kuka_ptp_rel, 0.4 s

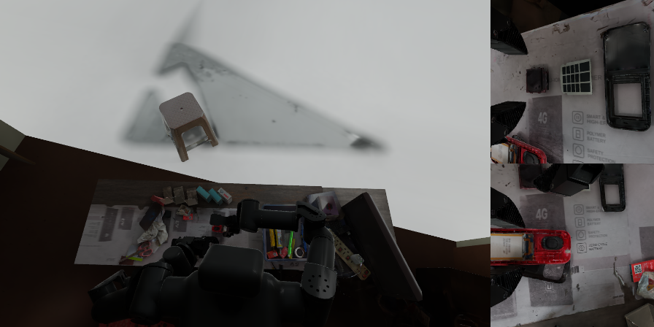R joints -55 -20 93 -104 -52 63 -2, 274 76 49, 2 35 -94, 100 -7 -1, 45. L joints 17 50 -38 -134 151 -43 54, 165 123 56, -2 -40 -92, 100 -4 0, 59. Camera 72 -33 1373, 40 2 -92, 4 -100 0

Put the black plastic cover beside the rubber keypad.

R: PTP_REL {A1 -9.21, A2 -0.19, A3 12.49, A4 -2.65, A5 10.47, A6 -9.41, A7 14.82}
R: GRIP(34.4)
L: PTP_REL {A1 -9.16, A2 2.92, A3 -2.14, A4 2.06, A5 -3.06, A6 2.07, A7 9.33}
L: GRIP(63.8)
